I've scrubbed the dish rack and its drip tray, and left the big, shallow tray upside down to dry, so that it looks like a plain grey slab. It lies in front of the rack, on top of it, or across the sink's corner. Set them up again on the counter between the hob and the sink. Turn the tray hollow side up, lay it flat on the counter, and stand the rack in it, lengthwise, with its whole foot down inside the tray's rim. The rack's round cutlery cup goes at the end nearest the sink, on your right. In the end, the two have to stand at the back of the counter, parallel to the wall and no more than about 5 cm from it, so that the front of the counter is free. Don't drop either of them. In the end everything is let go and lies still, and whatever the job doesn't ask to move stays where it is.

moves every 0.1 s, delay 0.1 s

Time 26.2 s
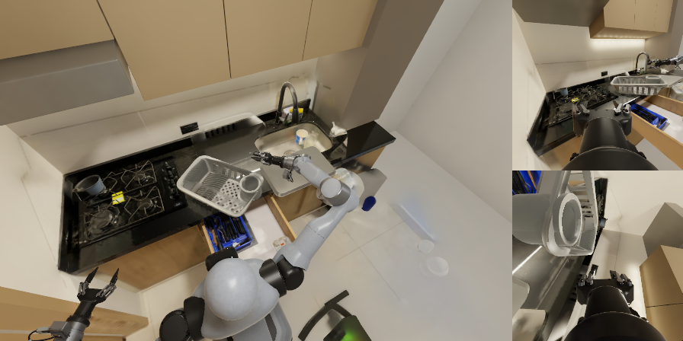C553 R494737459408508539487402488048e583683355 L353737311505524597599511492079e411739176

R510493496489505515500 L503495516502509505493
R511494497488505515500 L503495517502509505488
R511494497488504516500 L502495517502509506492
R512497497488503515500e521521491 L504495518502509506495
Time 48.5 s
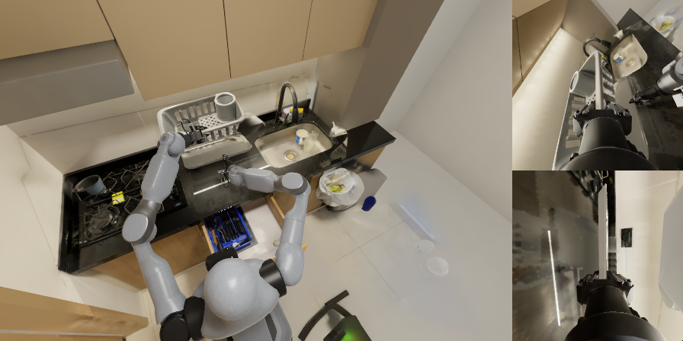C553 R448775490463540584485408537021e549710386 L438706474533551580526576440026e394697331

R501498505
R501498504
R502498503
R502499503
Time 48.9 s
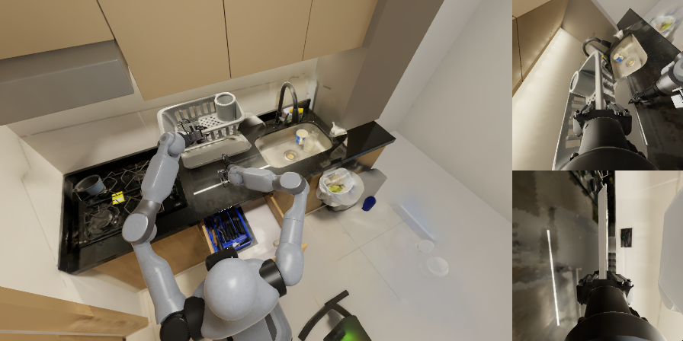C553 R448775491463539584485408536021e547709386 L438706474533551580526576440026e394697331

R502499502
R502499502
R502499502
R501500502
R501500501
hold
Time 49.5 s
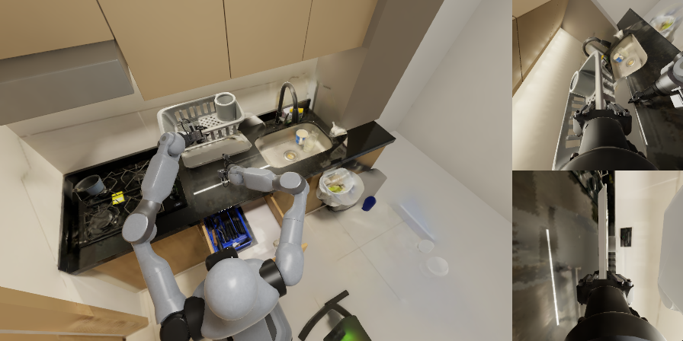C553 R448774491463539585485408536021e547709386 L438706474533551580526576440026e394697331

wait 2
R498506502500500499490
R496511504
R496518504497500498490
R497522504495500497490
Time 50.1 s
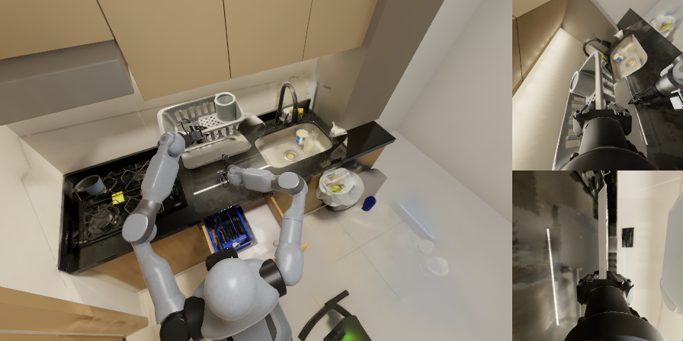C553 R447779492464541584483409537021e544710387 L438706474533551580526576440026e394697331

R500523500493500496490
R504527495491500495490e488494500
R505520496493501496490e490492499
R504513498495501497490
